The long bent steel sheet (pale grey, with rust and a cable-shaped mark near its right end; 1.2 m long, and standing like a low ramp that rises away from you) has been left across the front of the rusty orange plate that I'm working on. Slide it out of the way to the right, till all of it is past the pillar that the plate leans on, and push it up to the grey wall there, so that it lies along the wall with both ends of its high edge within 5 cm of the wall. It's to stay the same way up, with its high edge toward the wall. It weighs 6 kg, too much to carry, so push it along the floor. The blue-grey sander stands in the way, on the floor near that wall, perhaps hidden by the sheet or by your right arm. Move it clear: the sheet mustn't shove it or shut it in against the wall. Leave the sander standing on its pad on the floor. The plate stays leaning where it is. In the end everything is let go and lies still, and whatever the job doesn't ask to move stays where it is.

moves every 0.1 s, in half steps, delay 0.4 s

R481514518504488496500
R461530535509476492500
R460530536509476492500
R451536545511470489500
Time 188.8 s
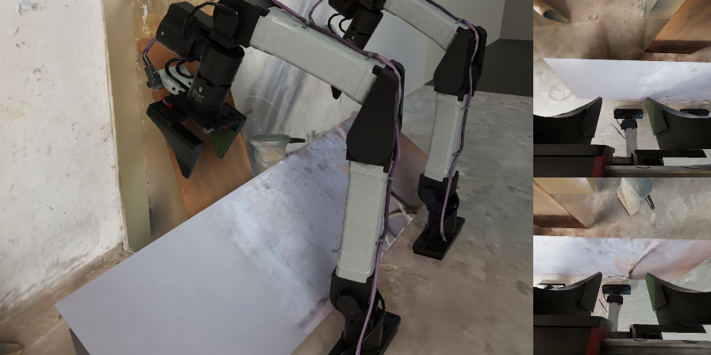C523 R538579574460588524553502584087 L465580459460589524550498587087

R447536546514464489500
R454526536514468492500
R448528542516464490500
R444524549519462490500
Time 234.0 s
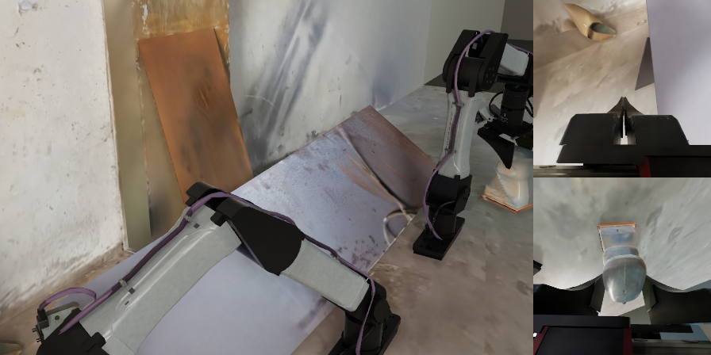C523 R657628583511597522585480548086 L425641392447542574581498559000

R458562460477502528500
R458532460477502528500
R458502457477502528500
R460474456476502529500
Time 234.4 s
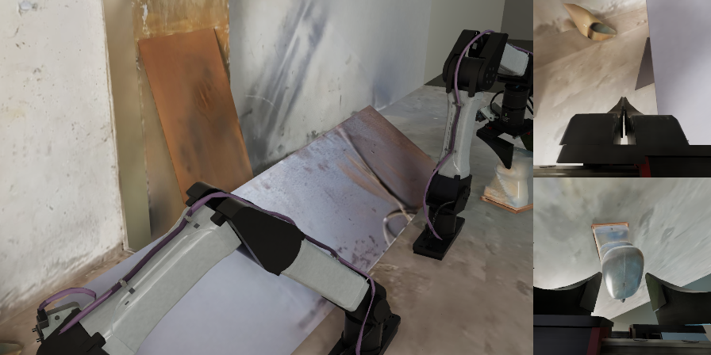C523 R658628584512597522585478548087 L425641392447542574581498559000

R453496451473502532500
R447500448471504533500
R440502444470506538500
R437500444468508539500
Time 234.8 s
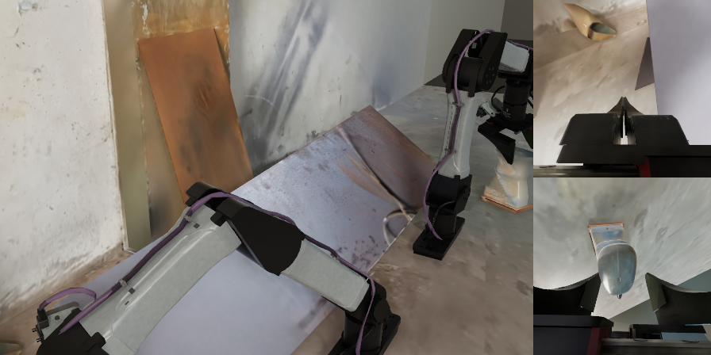C523 R659621585514596524584475548087 L425641392447542574581498559000

R413514456477518539489
R385536464480528542489
R383554466478530544493
R376568475480534545489
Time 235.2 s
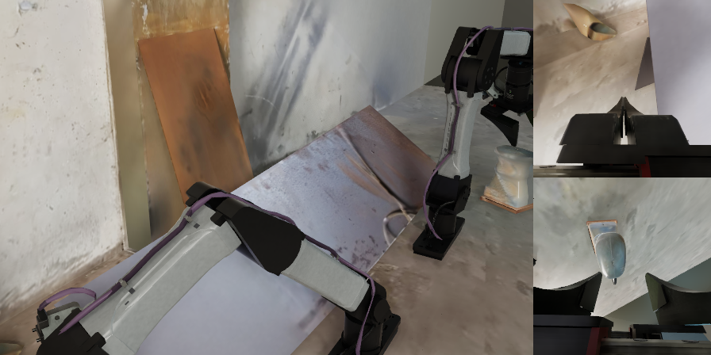C523 R660609586517595527583472547087 L425641392447542574581498559000

R377580477480540545490
R382584478480540545494
R384576484484542541489
R388570491487546535489
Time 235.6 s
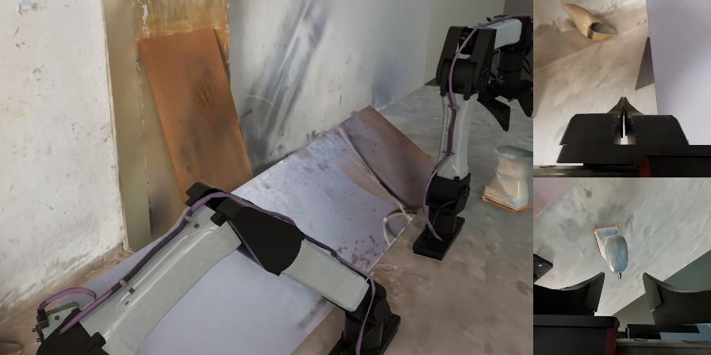C523 R650602587518593532588470538073 L425641392447542574581498559000

R398570493485544534493
R398572487485548531489
R401576481487552529489
R414578477483546528493
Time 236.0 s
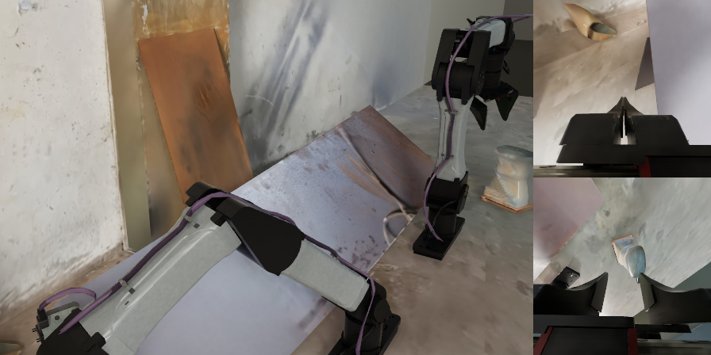C523 R634604589514592536594476524056 L425641392447542574581498559000

R416578468484550527491
R417584461484554524491
R430586456480546522495
R433586448481546521492
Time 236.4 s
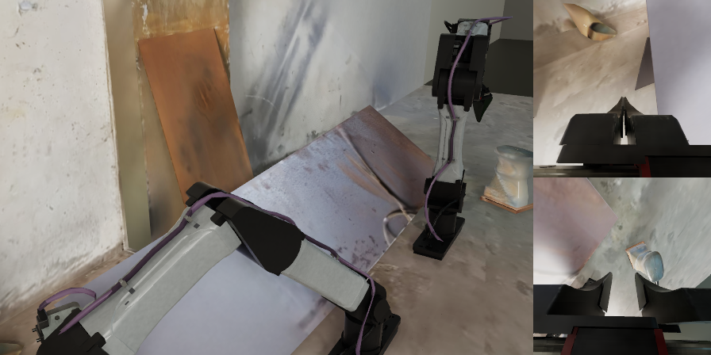C523 R619604592514589543598482505044 L425641392447542574581498559000

R437588441483550520492
R439590440480544517495
R439588434481548515491
R442588434481552512491
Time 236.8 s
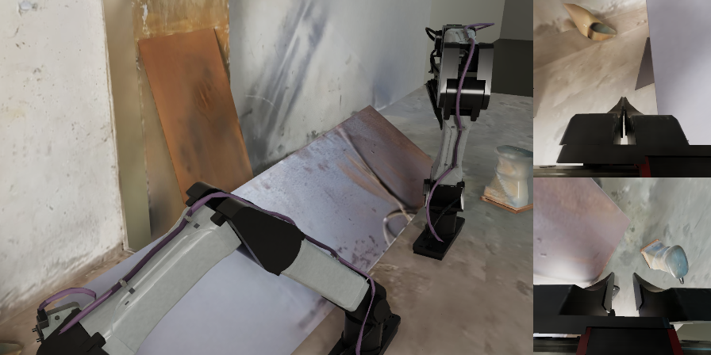C523 R609606590516586548599488489034 L425641392447542574581498559000

R449590436477546511495
R452590433479550510492
R452592427479556507492
R460590427476550504495
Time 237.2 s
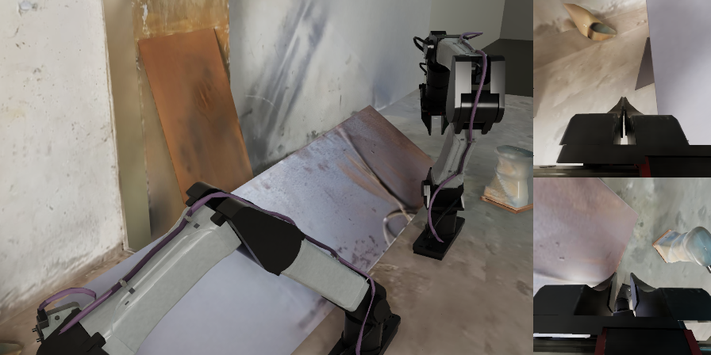C523 R598610584517584552597496475021 L425641392447542574581498559000

R464590420475554500494
R472592413476560495495
R483592416473552490500
R497598419473554484495 L504502507500504500500
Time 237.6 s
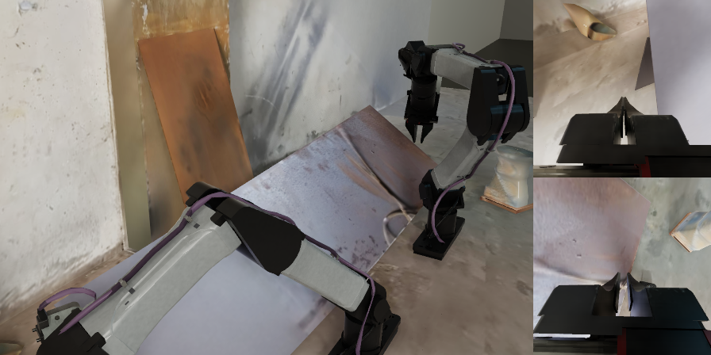C523 R585613580516581557592508462013 L425641392447542574581498559000

R508602425475556480495 L507504516500506500500
R514612428474548476500 L511506523500510500500
R528616434475542471500 L515508530500512497500
R548594446476534467500 L514508526500510497500
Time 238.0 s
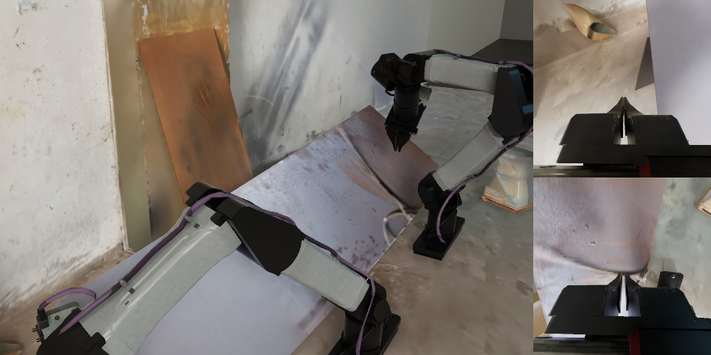C523 R574616575516580557583521448000 L425641392447542574581498559000

R550586451479526467500 L517510526501510496500
R549582455479522467500 L515510527501510496500
R547588454478518463500 L515510530501510496500
R549578458479514464500 L512510527500510494500
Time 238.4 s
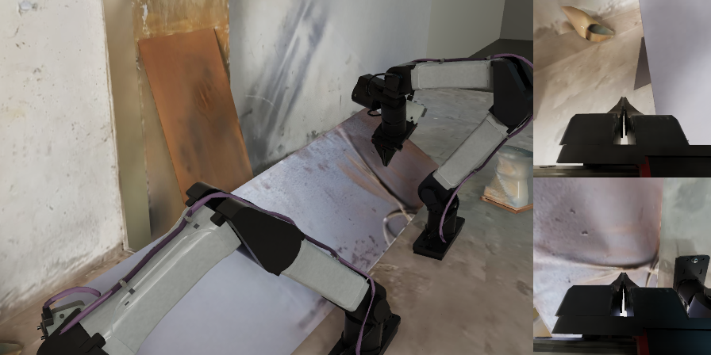C523 R567626570520583552574522437000 L426641393449541575582499557000

R550570463481514466500 L511510526500510494500
R553566463481512466500 L508508526500510494500
R554568461479510464500 L510508524499508496500
R556570460479510461500 L510508524499508496500
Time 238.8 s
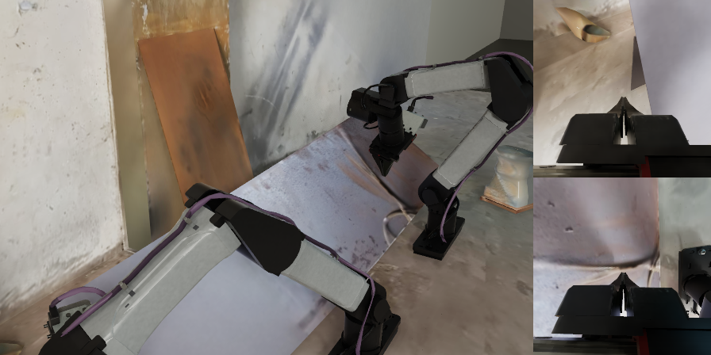C523 R566631569522583551570522432000 L427642394450541577584499555000

R556568460479510461500 L510508524499508496500
R557568458479510461500 L507504521497510497500
R560564461481508463500 L507502521497510497500
R564560460479508461500 L505502520499508496500
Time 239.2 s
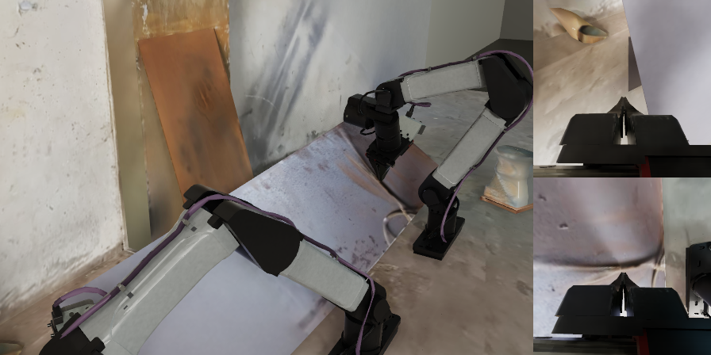C523 R564634568522583551567524430000 L428643396452540578585498553000

R566560459478508460500 L505502517499506496500
R566560459478508460500 L504502516497506494500
R566560459477508461500 L504502516497506494500
R566558459477506461500 L504502516497506494500
